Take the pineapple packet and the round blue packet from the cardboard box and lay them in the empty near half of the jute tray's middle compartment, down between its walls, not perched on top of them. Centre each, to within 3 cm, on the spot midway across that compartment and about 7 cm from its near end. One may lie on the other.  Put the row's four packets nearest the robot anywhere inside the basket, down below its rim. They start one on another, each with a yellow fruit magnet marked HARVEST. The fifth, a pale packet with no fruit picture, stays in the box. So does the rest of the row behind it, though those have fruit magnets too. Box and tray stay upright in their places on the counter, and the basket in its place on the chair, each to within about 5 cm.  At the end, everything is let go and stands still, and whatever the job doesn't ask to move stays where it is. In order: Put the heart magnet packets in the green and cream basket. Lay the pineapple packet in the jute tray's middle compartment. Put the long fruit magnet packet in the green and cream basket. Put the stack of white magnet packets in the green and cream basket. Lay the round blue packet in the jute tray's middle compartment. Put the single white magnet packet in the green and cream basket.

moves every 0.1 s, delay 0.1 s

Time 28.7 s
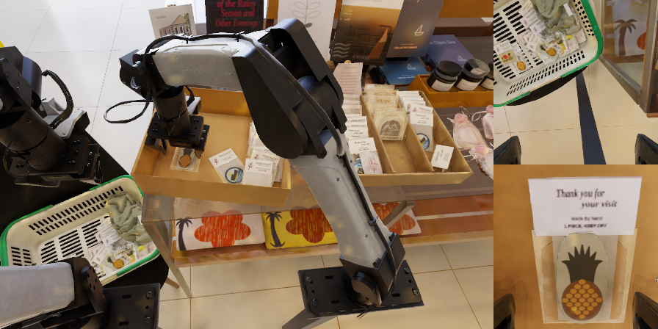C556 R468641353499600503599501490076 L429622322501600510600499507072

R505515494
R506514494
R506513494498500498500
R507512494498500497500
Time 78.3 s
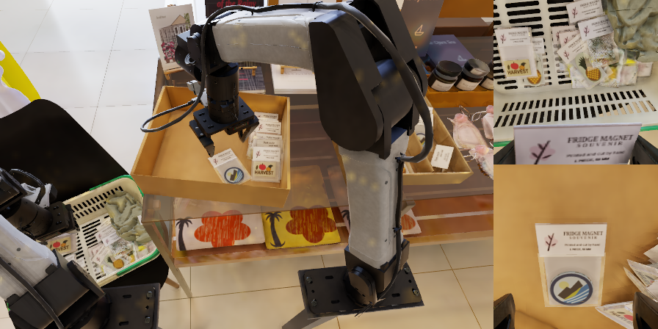C556 R494630350503600495585500552076 L395684318502599510590494544066

L479538500503501501500
L480538499503501501500
L481538498503501501500
L482539498
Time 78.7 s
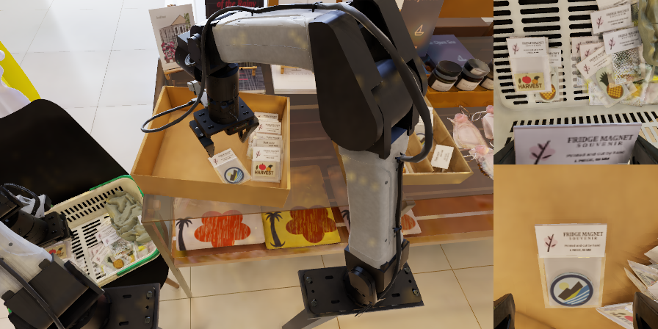C556 R494630350503600495585500552076 L387694317501599511588494546066

L483540497502501500500
L484540496
L485540496501501500500
L486539494501501499500
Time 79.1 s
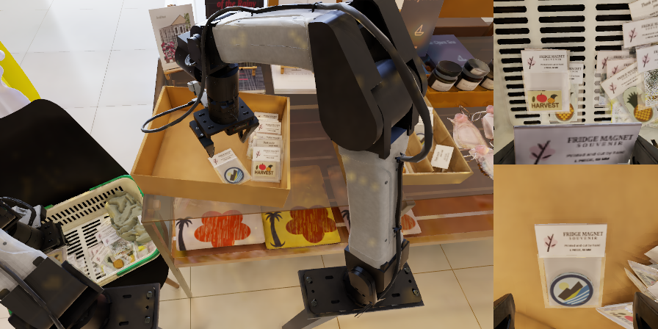C556 R494631350503600495585500552076 L379707317500599511587495549066

L489541494
L491542494501501499500
L500530495
L506527495500502498500
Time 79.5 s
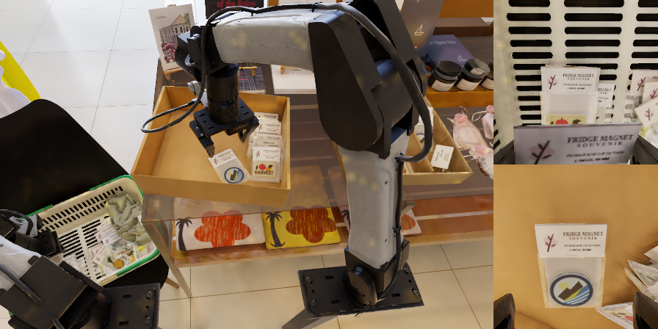C556 R494631350503600495585500552076 L372719315498599512586495551066

L506525497500503498500
L505522497501503498500
L509522495500503498500
L511521494500502497500
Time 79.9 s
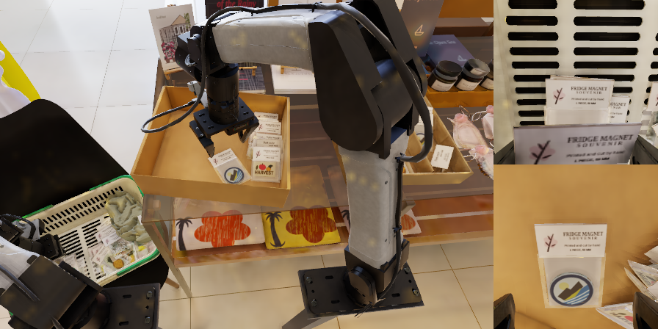C556 R494631350503600495585500552076 L370725315498599512585495552066

L511522496500503498500
L511517496500503498500
L512515496500503498500
L511514496501503498500
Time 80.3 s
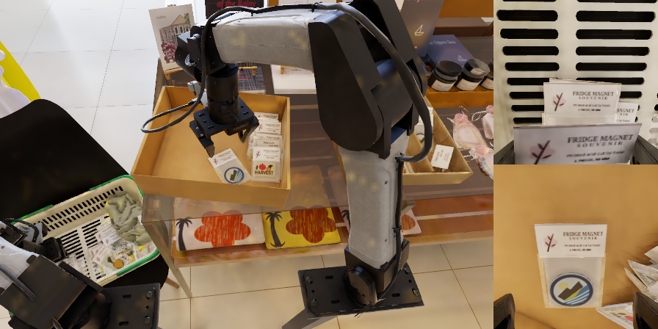C556 R494631350503600495585500552076 L370730315499599511586495552066

L510515497501502498500
L512516496501502498500
L512516496500503498500
L512515496500503498500
